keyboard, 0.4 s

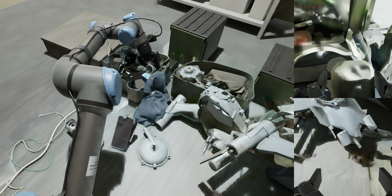R 455 410 -40, 27 88 38, 82 0 -57, 88. L 43 727 850, 41 88 -23, 78 -47 -42, 72. Camera 822, 1 76 65, 100 -1 0

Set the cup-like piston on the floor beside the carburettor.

L> x47
